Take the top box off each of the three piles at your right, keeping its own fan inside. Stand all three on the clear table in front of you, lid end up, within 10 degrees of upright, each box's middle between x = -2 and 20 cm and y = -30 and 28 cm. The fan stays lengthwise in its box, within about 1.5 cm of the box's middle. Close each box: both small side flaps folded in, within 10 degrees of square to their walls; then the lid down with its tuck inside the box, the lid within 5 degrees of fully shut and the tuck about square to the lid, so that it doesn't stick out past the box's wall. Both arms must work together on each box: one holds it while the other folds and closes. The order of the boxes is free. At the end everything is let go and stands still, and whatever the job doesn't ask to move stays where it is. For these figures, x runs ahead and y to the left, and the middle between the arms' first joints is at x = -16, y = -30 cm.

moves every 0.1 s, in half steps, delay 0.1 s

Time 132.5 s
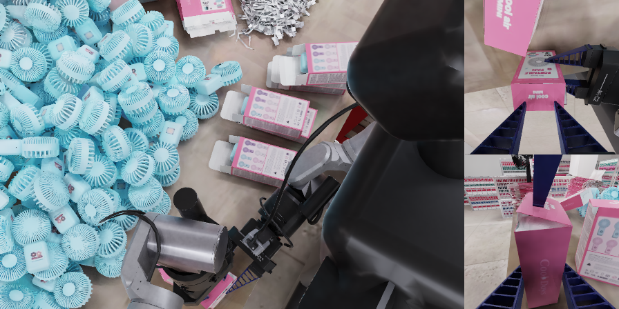C571 R492762264433515427426499568047e588708341 L492742264510599488568502573042e472651214

L510510494
L508512495
L508510495
L507504496
L507504496
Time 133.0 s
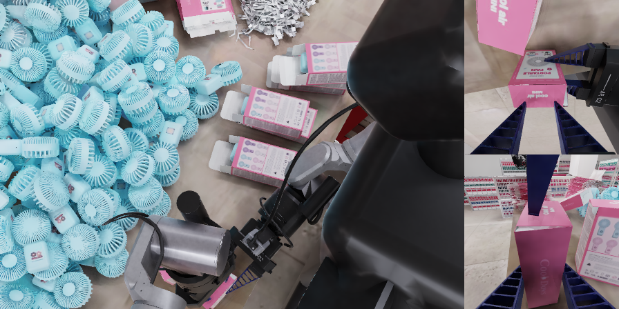C571 R492762264433515427426499568047e588708341 L493743263510599488568502573042e472652214

L507504496
L507504496
L507504496
L507504496
L507504496
L507504496
R500500500500500500538 L503482498499500498511
R500500500500500500538 L501458502499500498511
R509488511500500500531 L494440509501500502526
R520478521500500500512 L492434510504500502521
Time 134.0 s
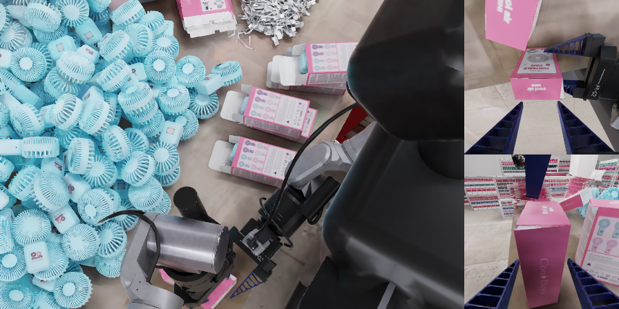C571 R493762265433515427426499568077e589708342 L492738264511599488568501574057e472649213

R520480521 L493446507503502501510
R526472526501502494500 L495470503501492502513
R533462538504504488500 L498486501500480500512
R537452540505502490500 L501488502499476498506
R523466518 L500494500500486500500
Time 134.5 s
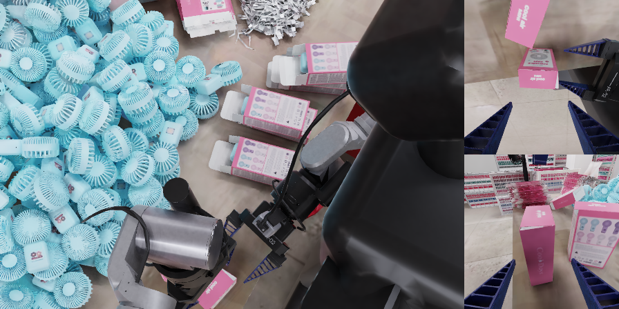C571 R499755274432521430428503570084e594705358 L490728266511599491561501579083e472643212

R515474528505500490500 L497488502500486500512
R514476553509504480500 L495480503499478498512
R517468560510502482500e442432603 L490478506500476500507
R514478529505500490500e474460552 L495488503500486500500
R510480534505502490520 L493488504500486500509
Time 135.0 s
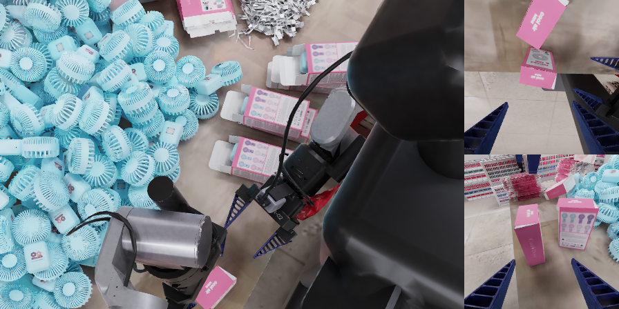C571 R504749285434534433431508572084e584692382 L488724267512599493547501588095e473640211

R511480555506504480520 L490484506500478500508
R508474566510504478510 L486482508500476500500e503500493
R506480536507502489500 L493490504499486498500e502504496
R507482538505502490500 L493496504499486498500
R512482556506504480500 L487494506499478498500
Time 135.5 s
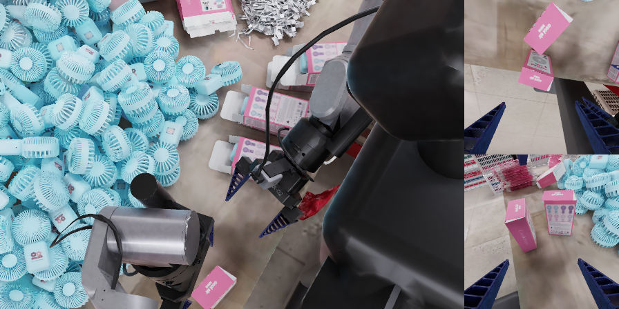C571 R506744297438548438436515575103e576678394 L485721269512599495532501595103e473639210

R508476568511506479500 L483492511500476500500
R505482537507502489500 L488496507500486500500
R505482537506502487500 L490498506502486499500
R512480556506504480500e490424522 L485500510501478497500
R508474568509504480500e495412522 L480500510499474498500
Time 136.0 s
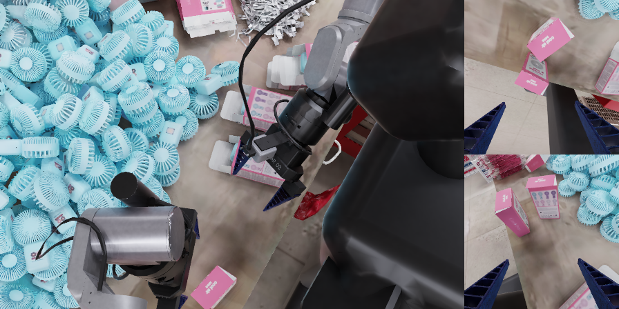C571 R509740311445562444442521579103e571660401 L481719271513599498515500599103e473639210

R504484540505504490500 L490500506500486500500
R503484538507504489500 L491500508500486500500
R512482556508504479500 L486500511499478498500
R506474570512504481500 L481500514502476499500
R502484544508504490500e503450501 L490500506502486499500
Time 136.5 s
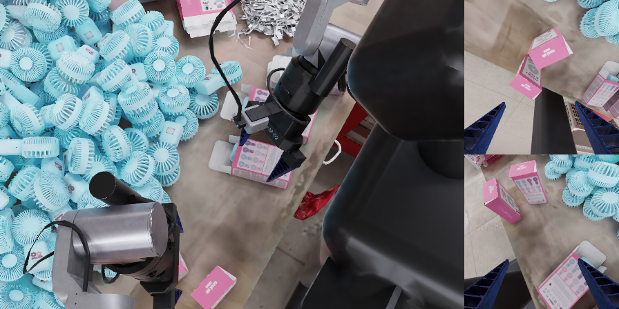C571 R511735325455574450450525583103e568640404 L476719274513599500496500600103e473639211

R509490541507502489500e509458499 L490500504499486498500
R523490556506506480500 L485502510499478498500
R519486571511506479500 L481502512499476498500
R509492544507504489500 L491502508500486500500
R517498542506506487495 L491502508500486500500
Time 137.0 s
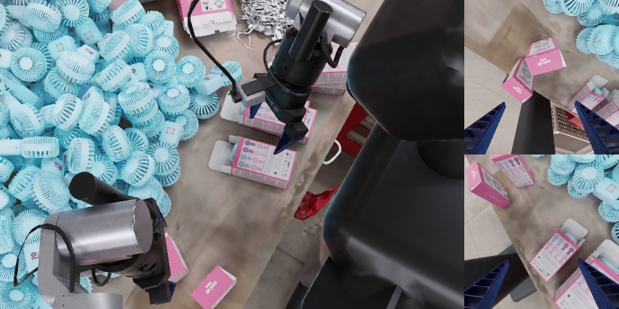C571 R516732338465583456456527586103e570625403 L471719277513599503479500598103e472640212

R537504555508506479495e534496509 L485500510499480498500
R537502562510506478500e540502511 L481500512501476497500
R520500535504504488500 L492502505502486499500e500512500
R521502537504506488500 L496502505500486500500e501512497
R537504552509506480500 L496502505499480498500
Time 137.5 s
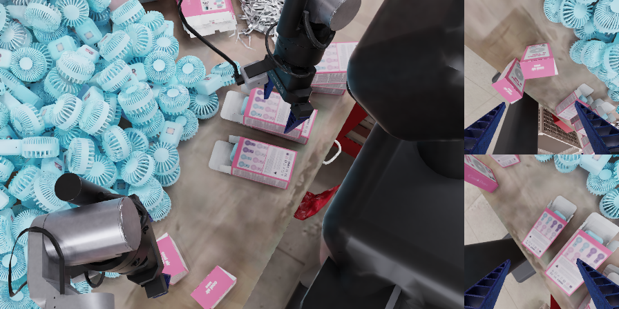C571 R524733349478590462464528589099e576624404 L467719279512599505464499593103e472641212

R538502561511506479500e531516509 L493502504499478498500
R523502537506504487500e528526511 L497502502500484500500
R522502536504506488500
R536502550507506481500 L503502498
R540504560510508478500 L503502498
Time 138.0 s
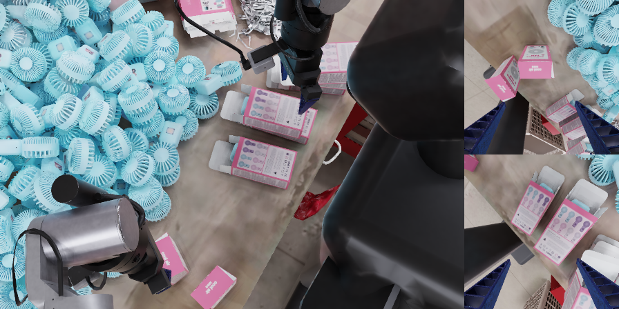C571 R533733361491595469473528592099e582627406 L465719280511599507453499588103e472641212

R523502537506504487500e512518504 L503502498
R523502537506504487500e513522506 L503502498
R536504550508506479500
R542504559510506478500
R524502535506504487500
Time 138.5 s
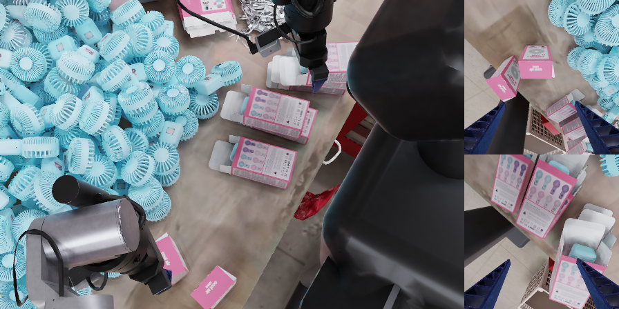C571 R542734374507597476482525595099e584629406 L465719280511599507453499588103e472641212

R524502535506504487500
R531502542505504482500e502516503
R528502541507506484500e504518502
R522504531504504488500
R518502524504502491500
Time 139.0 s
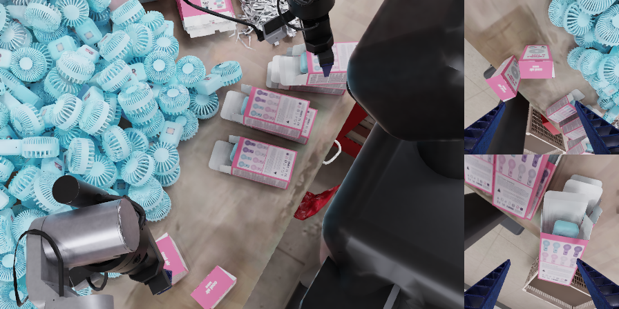C571 R550734384520596481489522597099e584631407 L465719280511599507453499588103e472641212

R516502521504504488500
R515502517503504486500
R510502512505504490500
R507500512505502492500
R506500510502500492500
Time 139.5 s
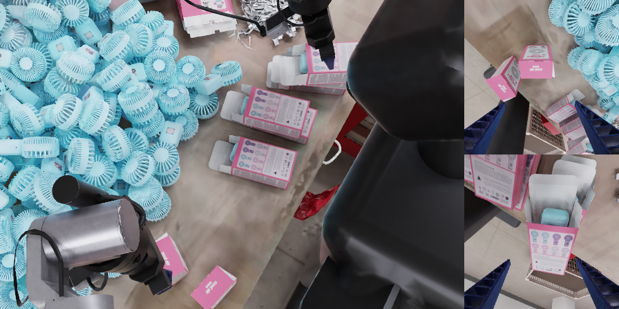C571 R553735388529594483493519598099e581632406 L465719280511599507453499588103e472641212

R506500510502502492500
R506500510503502493500
R506500510503502493500
R504500507
hold
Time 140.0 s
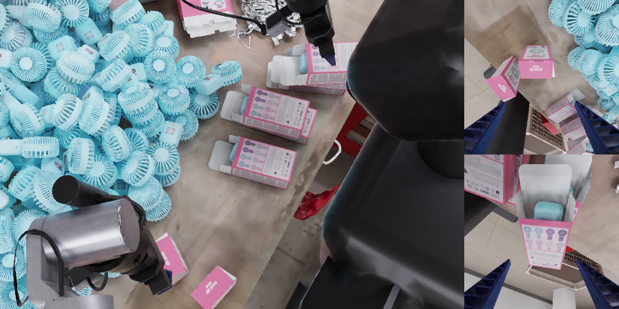C571 R555734391534593485496518598099e579633406 L465719280511599507453499588103e472641212

hold
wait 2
R506520499
R513540494502498499500
R521548492
R518540491
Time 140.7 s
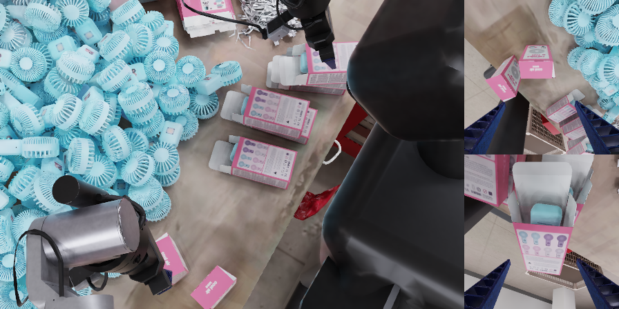C571 R556740391534593486495516599099e578635406 L466719280511599507453499588103e472641212

R516532492e508528502
R513526494e510526501
R507522493
R504518495
R505514497
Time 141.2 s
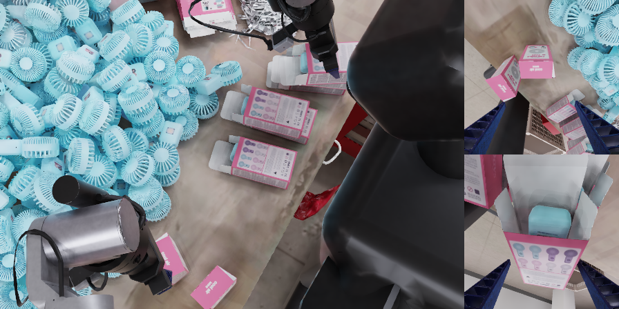C571 R559747389535593486495517598099e579640406 L466719280511599507453499588103e472641212

R506512499
R506512499
R506512499
R505512497
R503510498
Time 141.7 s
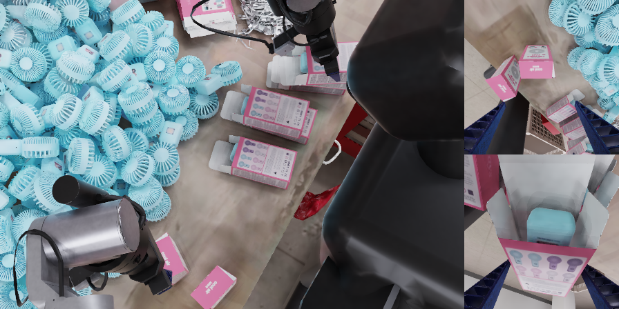C571 R560750389535593486495517598099e578642406 L466719280511599507453499588103e472641212

R503506498500500500460
R503502501500500500460
R502502499500500500460
R502502499499500498460
R502502499497500499460
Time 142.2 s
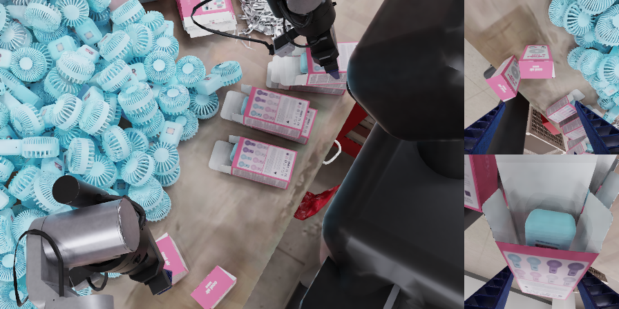C571 R561750389535593486495517598078e578642406 L466719280511599507453499588103e472641212

R502502499500500500460
hold
hold
hold
hold
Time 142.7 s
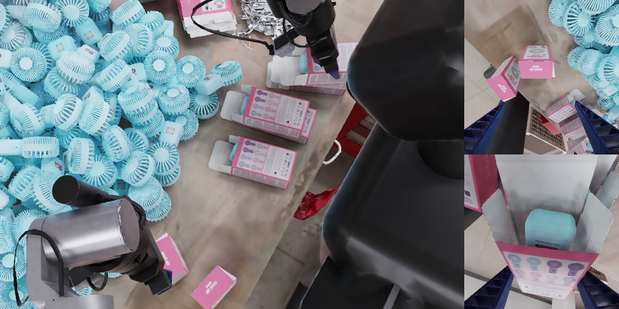C571 R561750389535593486495517598078e579642406 L466719280511599507453499588103e472641212

R501478497
R500456496
R492438495497498511490
R487430491494496520490
R488428489493494523490
R490458492495496515490
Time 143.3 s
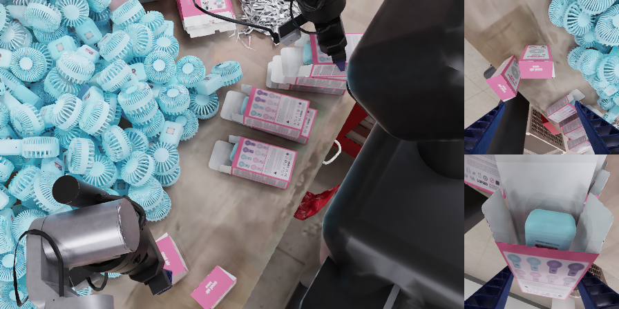C571 R560737387527595484492519598078e587634407 L466719280511599507453499588103e472641212

R477476474496496517490
R461478453495494522490
R458474448493492523490
R458484448493494523490
R454494446493494523490
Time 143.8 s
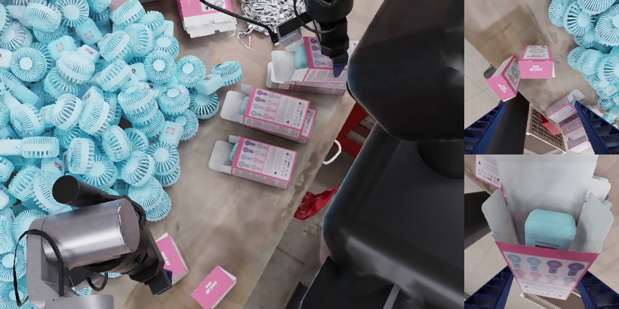C571 R553731378511597480485522596078e593628406 L466719280511599507453499588103e472641212

R457498442495492522490e504514502
R475498464497496514490e504514502
R475498459494496513490
R460498452494496520490
R457498439493492523490
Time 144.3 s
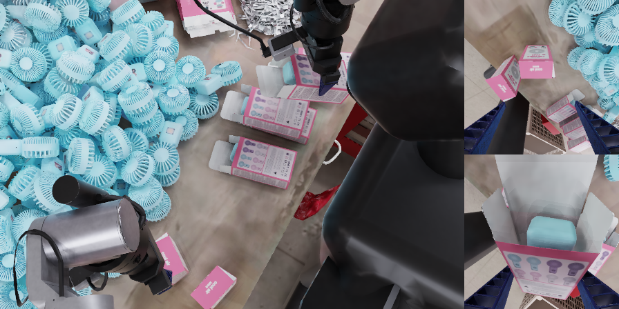C571 R543731366495597476477522595078e594630407 L466719280511599507453499588103e472641212

R477500463496494512490
R476498461496496512490
R460498452494496520490
R458498437492492521490
R477498463496496512490
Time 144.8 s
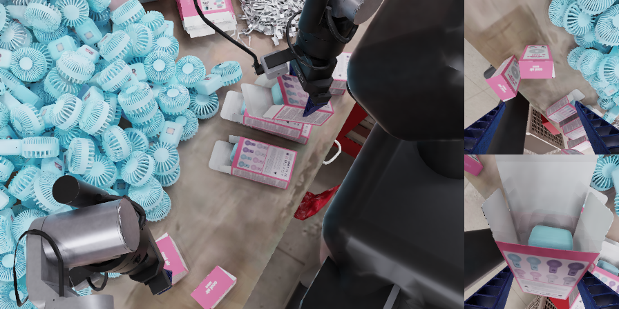C571 R533731354479594471470522593078e591633407 L466719280511599507453499588103e472641212

R476498461495496515490
R462498451494496520490
R462498436492492521490
R477498463496494512490e491532501
R477504460496496512490e492540498
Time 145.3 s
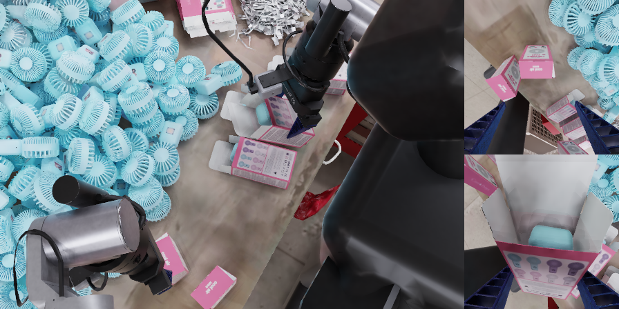C571 R525731343466588466462520590078e587639407 L466719280511599507453499588103e472641212

R461508449494496520490
R464508435492492521490
R479504463496496512490
R481508462494496513490
R465514451494496520490
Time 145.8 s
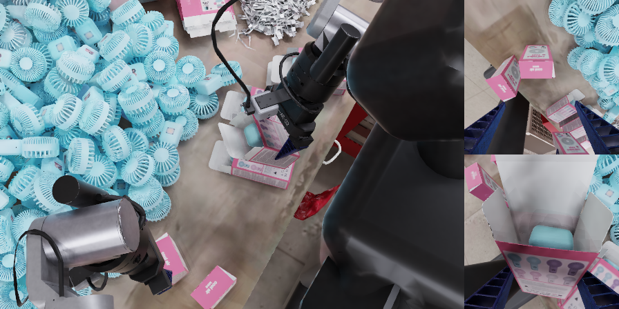C571 R517733332455581461456518588078e583650406 L466719280511599507453499588103e472641212

R465520440492496521490
R479512466496498512490
R480514465495498510490 L504502502
R464516454496496519490 L508504505
R464520442492494521490 L511506507
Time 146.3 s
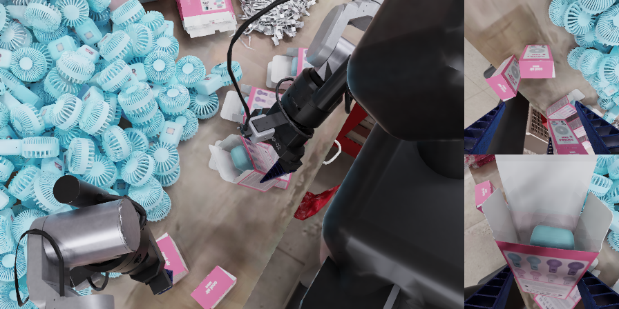C571 R509736320444570456450514585078e582664402 L466719280511599507452499588103e472641212

R477514467496498512490e508550476 L508504505
R478516469497498511490e511552472 L511506507
R464516454494496520490 L516510511
R463522445492496521490 L522510512
R477516472497498511490 L513506506
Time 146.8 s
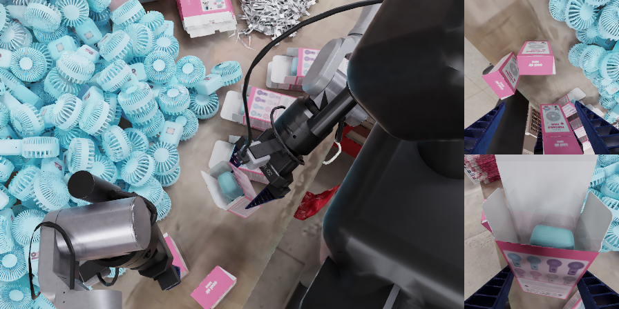C571 R501741307435557450444509582078e583680393 L469721282511599507452499588103e472643213

R479520471496498512490 L513506506
R467526455494496520490 L518510510
R469536446494496520490 L522512512
R479522473497498511490 L511508507
R486532485498500508490 L511506507
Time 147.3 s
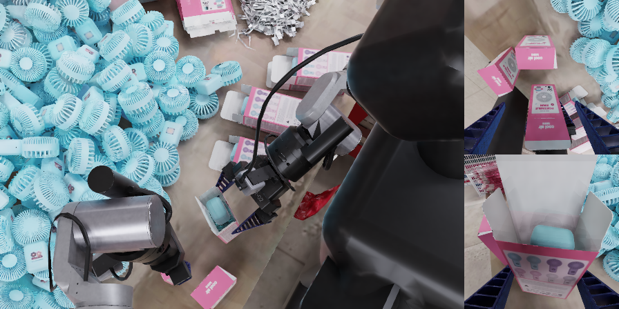C571 R494746296429545445440504580078e585692382 L473723284511599507452499588103e471644214

R479538482497498514490 L514508508
R485546483496498509490 L517508508
R485536491498500508490 L511506507
R487526491498500508490 L509504506
R492524495 L508504505
